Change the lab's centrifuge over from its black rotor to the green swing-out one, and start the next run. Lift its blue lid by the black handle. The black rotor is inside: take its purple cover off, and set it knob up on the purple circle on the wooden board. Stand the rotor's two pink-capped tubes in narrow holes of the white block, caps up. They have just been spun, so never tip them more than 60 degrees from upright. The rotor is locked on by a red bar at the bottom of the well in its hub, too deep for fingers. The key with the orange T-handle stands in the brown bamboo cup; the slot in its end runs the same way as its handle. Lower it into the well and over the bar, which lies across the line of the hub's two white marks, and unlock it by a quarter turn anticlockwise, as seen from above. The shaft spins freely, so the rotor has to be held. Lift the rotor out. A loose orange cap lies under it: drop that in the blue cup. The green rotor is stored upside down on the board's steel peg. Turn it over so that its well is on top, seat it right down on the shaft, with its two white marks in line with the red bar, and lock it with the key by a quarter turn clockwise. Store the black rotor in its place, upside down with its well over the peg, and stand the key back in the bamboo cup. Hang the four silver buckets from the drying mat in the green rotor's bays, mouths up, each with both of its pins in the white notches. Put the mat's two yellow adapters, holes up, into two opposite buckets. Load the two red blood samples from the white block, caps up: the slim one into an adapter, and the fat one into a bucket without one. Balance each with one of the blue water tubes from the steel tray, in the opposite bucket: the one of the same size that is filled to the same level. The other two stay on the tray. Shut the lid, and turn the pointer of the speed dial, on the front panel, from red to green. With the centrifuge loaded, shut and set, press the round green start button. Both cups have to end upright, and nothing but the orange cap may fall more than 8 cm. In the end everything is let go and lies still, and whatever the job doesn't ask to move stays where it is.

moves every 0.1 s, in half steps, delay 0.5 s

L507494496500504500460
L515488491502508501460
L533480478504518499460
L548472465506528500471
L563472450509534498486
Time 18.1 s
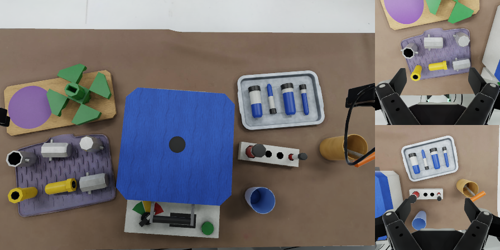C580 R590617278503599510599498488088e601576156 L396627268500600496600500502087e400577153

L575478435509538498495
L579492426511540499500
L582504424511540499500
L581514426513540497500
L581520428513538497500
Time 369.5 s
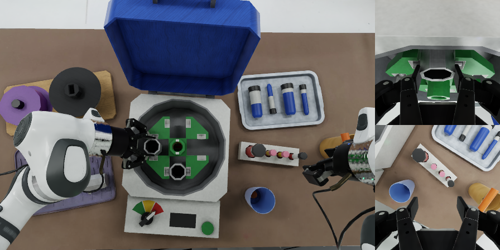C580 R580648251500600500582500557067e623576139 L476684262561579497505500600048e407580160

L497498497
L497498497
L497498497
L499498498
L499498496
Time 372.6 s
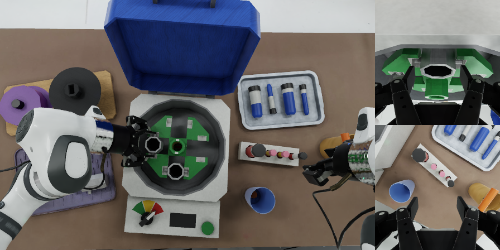C580 R580648251500600500582500557067e623576139 L476683262562579496505500600066e407580160

L455466490535538501500
L450480485537542501500
L449488480537542501500
L448494476537542501500
L448494476537540501500
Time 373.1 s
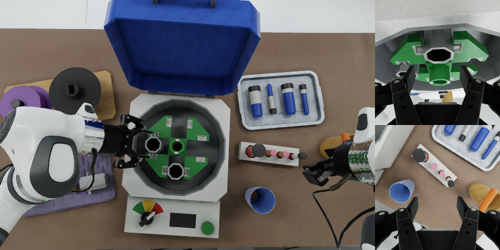C580 R580648251500600500582500557067e623576139 L473674262563577498515491599066e406578156

L449496474539540502500
L449496472539540502500
L449498472539540500500
L450500470539540500500
L451502473539540500500
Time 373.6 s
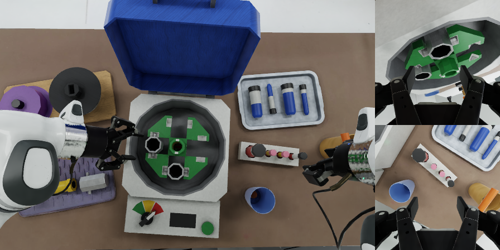C580 R580648251500600500582500557067e623576139 L466670259564577499539469587066e404577150

L453502473539540500500
L453504473539540500500
L453504473539538500500
L453504473539538500500
L453504473539538500500
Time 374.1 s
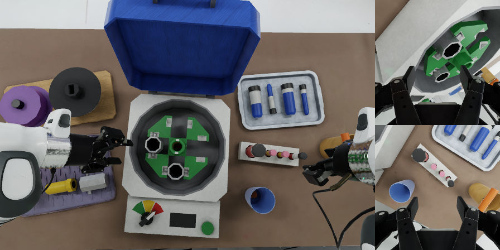C580 R580648251500600500582500557067e623576139 L457670255564577501558450564066e402576144

L455506474539538500500
L455506474539538500500
L455508474539538500500
L455508474541538502500
L455508474541538502500
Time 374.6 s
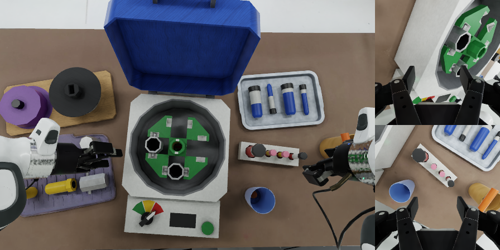C580 R580648251500600500582500557067e623576139 L450672250565576503571438534066e401576138

L455508474541538502500
L455510476541538502500
L453510475541538502500
L453512475540538504500
L453512473542538505500
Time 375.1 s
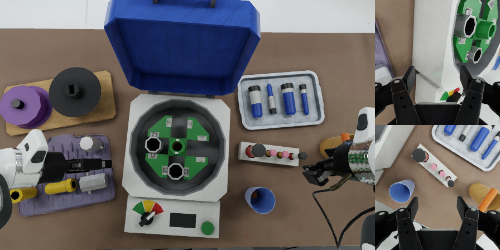C580 R580648251500600500582500557067e623576139 L442674246566575505575434501066e399576134

L453514473542538505500
L453516473542538507500
L453518475542538507500
L453518475541538509500
L451520475543538509500
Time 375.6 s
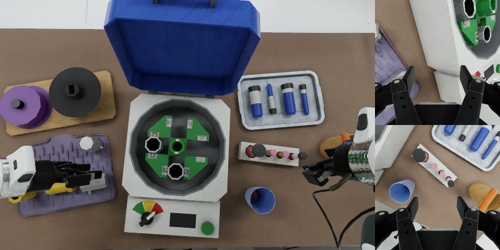C580 R580648251500600500582500557067e623576139 L435677242568573507571438467066e397576130

L450522477543538509500
L450524477543538511500
L450526477543538511500
L450530477544538514500
L452532479544538514500
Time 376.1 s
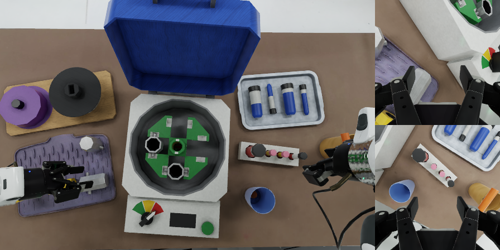C580 R580648251500600500582500557067e623576139 L429680237570571509559450437066e395576127

L454536480543536516500
L459536483540532515500
L466530489531526514500
L471526492526522513500
L476524498521518514500
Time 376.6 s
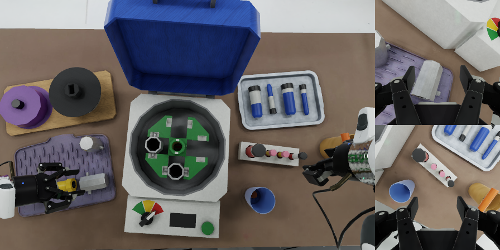C580 R580648251500600500582500557067e623576139 L423685233572569511540472413066e394577125

L477526500519514513500
L477528500517514513500
L479528501515512512500
L479528503514512510500
L480524505512510509500
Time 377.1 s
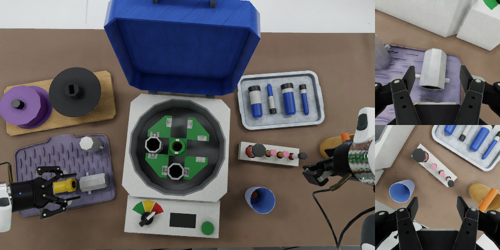C580 R580648251500600500582500557067e623576139 L419689230572568513529488405066e392577125

L481520508510508511500
L483518510506504510500
L483516510504502509500
L485516510504502509500
L483516510504502509500
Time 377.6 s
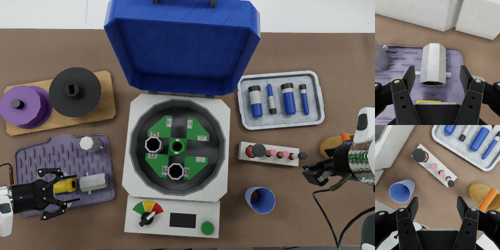C580 R580648251500600500582500557067e623576139 L418692229572568514522496403066e392577125

L485514509502502509500
L490512506500502506500
L491510502
L494508500
L496504501
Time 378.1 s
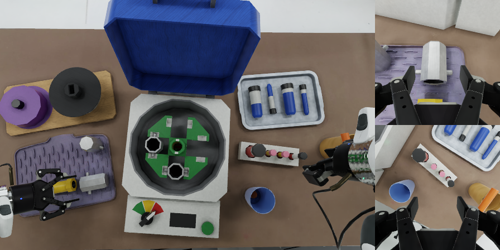C580 R580648251500600500582500557067e623576139 L417693230571569515521499402066e391577125

hold
L499496504
L499496504
L499496502
hold
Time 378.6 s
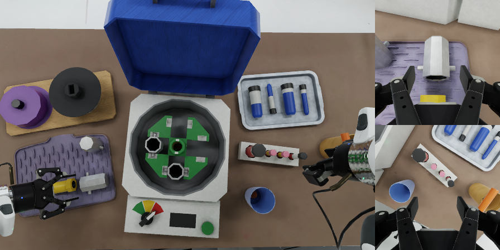C580 R580648251500600500582500557067e623576139 L416695230569571515521500402066e391577126

hold
hold
L502506499
L502512499
L502528499
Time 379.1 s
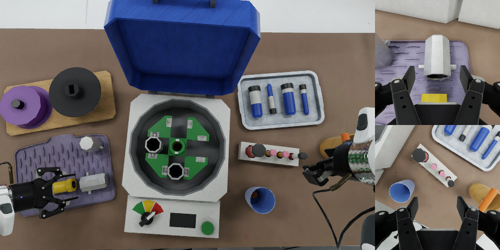C580 R580648251500600500582500557067e623576139 L416695230569571515520501402066e391577127

L502538501
L501538502
L505536505
L508530508
L510526511503496497500
L510522511503496497500
L507516512503496497500
L509514513503494497500
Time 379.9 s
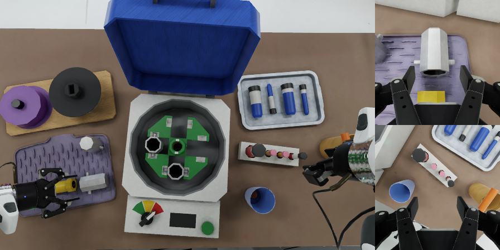C580 R580648251500600500582500557067e623576139 L415701229568572512518499402066e391576131

L513512514505494495500
L513510514505494495500
L512506511505496497500
L508504510505496497500
L506500510505496497500
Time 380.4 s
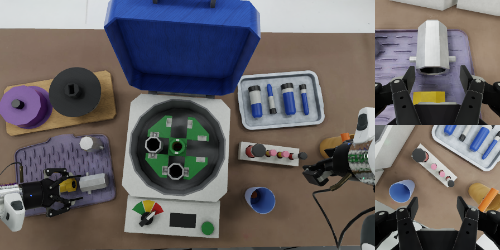C580 R580648251500600500582500557067e623576139 L416705229568572511518498402066e392576136

L505498512505494497500
L503498511505494497500
L504500507
L503502503
hold
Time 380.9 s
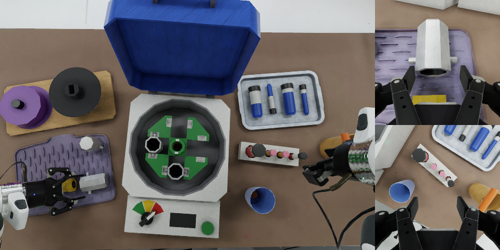C580 R580648251500600500582500557067e623576139 L417706229569572511518498402066e392576138

L501502496
L501502496
L501500496
hold
hold
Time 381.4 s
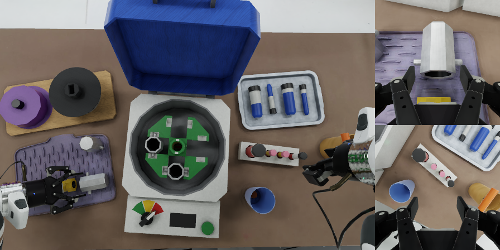C580 R580648251500600500582500557067e623576139 L418705231569571514520500402066e392576138

L501498498500500500460
L501498498500500500460
L501498498500500500460
L501498498500500500460
L501498498500500500460
L501498498500500500460
L501498498500500500460
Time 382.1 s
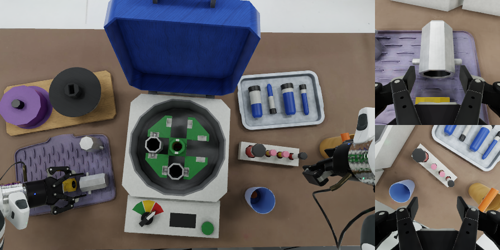C580 R580648251500600500582500557067e623576139 L418706231569571514520500402050e392576138

L501498498
L501498498
L501498498
L501498498
L501498498
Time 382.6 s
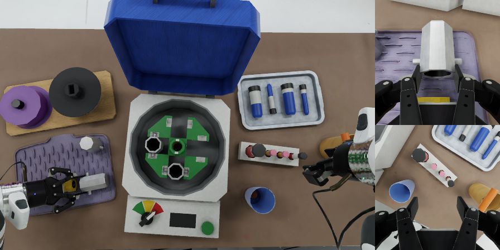C580 R580648251500600500582500557067e623576139 L418706230569571514520500402048e392576137

L501498498
L501498498
L500498500
L500492500
L500486500
L500466500498498499490
L500446500
L498418499490490497490
L498396499485484496490
L502384499475476493490
L504380499469472492490
L506384500463468490490
L508388500461466492490
L512394503458466493490
L515398504458466493490
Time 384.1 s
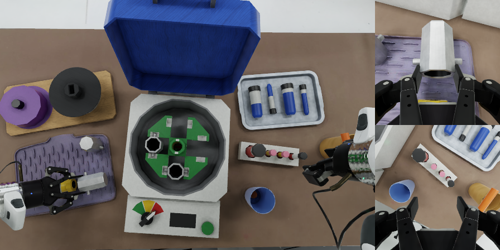C580 R580648251500600500582500557067e623576139 L419697231568571514527493404048e392577130

L521400506458466493490
L523402506458466495490
L529406508456466495490
L531408508456466495490
L537412510456466495490
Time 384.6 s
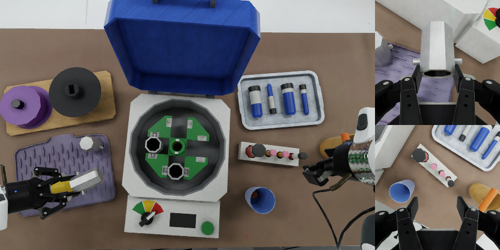C580 R580648251500600500582500557067e623576139 L423677232570570513548468418048e394578117

L540414513456466495490
L547418517458466495490
L551420518458466495490
L558422522458464495490
L564426523456464493490
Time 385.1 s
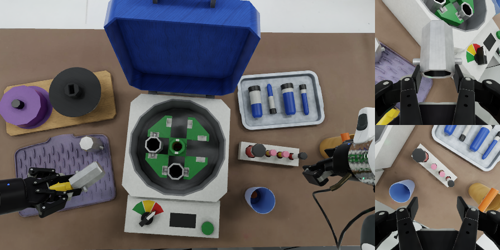C580 R580648251500600500582500557067e623576139 L431662234570571511562448441048e397579114

L570430527457464491490
L571436529455464490490
L574442534455464490490
L577448539455464490490
L580456544455464490490
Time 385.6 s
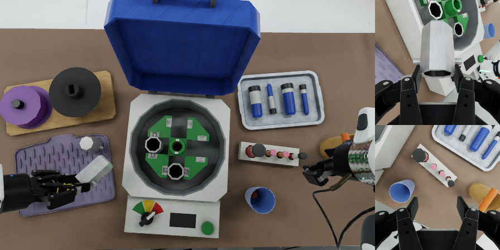C580 R580648251500600500582500557067e623576139 L440652237568573509571437468048e399579113

L582462549453464490490
L583468553454464492490
L585472555454464492490
L586476558456464493490
L590478559456462493490
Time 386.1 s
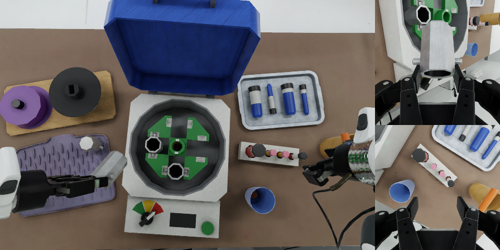C580 R580648251500600500582500557067e623576139 L454643239568573508573431501048e401578115

L590484559456462493490
L592486557455462490490
L592492557455462490490
L592496557454464492490
L595502556456464493490
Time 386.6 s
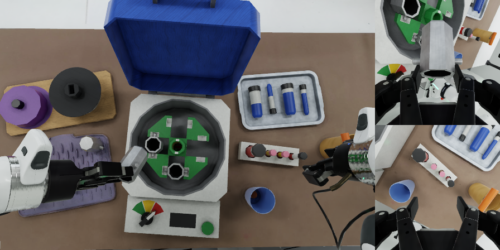C580 R580648251500600500582500557067e623576139 L471640244568573504566436538048e404577124

L597506556456464493490
L595514556456462493490
L593520554454462492490
L590528551454464492490
L588534550454464494490
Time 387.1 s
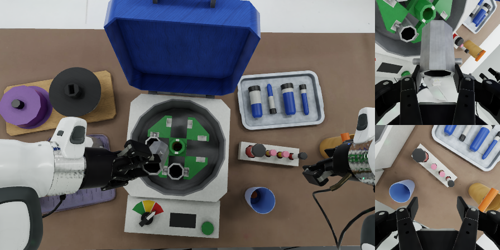C580 R580648251500600500582500557067e623576139 L484640248568573502554447565048e406576133

L582544549454464494490
L578552548455464497490
L569562545457464497490
L558564540459468498490
L543552534468476498490
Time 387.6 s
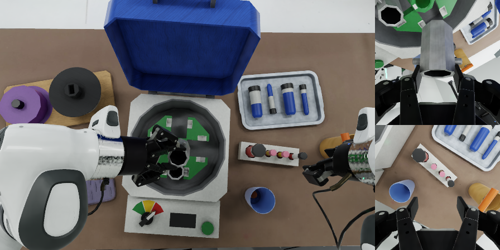C580 R580648251500600500582500557067e623576139 L499646253569572501535465587048e409577144

L533546531474480497490
L528538528480484499490
L524532525482486497490
L525528523484488498490
L522520520488490497490
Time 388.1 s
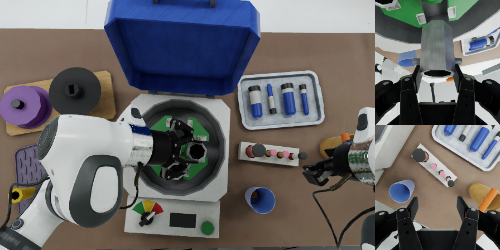C580 R580648251500600500582500557067e623576139 L509658257570571498515489598048e411579155

L520518520490492497490
L520518518490494497490
L518520517490494497490
L518522517490494497490
L518524517490494497490
